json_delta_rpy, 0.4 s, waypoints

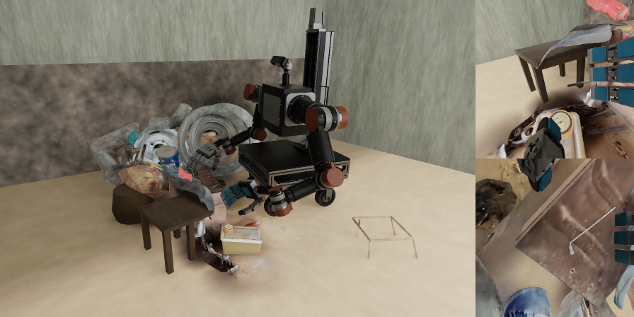R 445 -291 198, 8 -20 -98, -99 -10 -7, 125, tips -102 -39 148, -154 -187 136, -124 -204 134, -96 -223 130. L 460 367 224, 85 27 -45, 38 -91 18, 73, tips -102 56 141, -118 145 144, -88 158 142, -59 170 138. Camera 943 1739 1035, -32 -88 -34, -94 34 0

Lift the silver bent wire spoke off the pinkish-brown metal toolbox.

{"right": {"position": {"x": -0.2, "y": 0.0, "z": -3.3}, "grip": 0.91, "thumb": {"thumb_x": -0.5, "thumb_y": -0.2, "thumb_z": -0.1}, "middle": {"middle_x": 0.3, "middle_y": 0.4, "middle_z": 0.2}, "ring": {"ring_x": 0.4, "ring_y": 0.7, "ring_z": 0.3}}, "left": {"position": {"x": 0.2, "y": 0.1, "z": -0.2}, "rotation": {"roll": 0.0, "pitch": -0.1, "yaw": -0.1}, "grip": 0.52, "thumb": {"thumb_x": 0.7, "thumb_y": 0.4, "thumb_z": -0.2}, "index": {"index_x": 0.3, "index_y": -0.5, "index_z": 0.0}, "middle": {"middle_x": 0.5, "middle_y": -0.8, "middle_z": -0.1}, "ring": {"ring_x": 0.4, "ring_y": -0.8, "ring_z": -0.2}}}
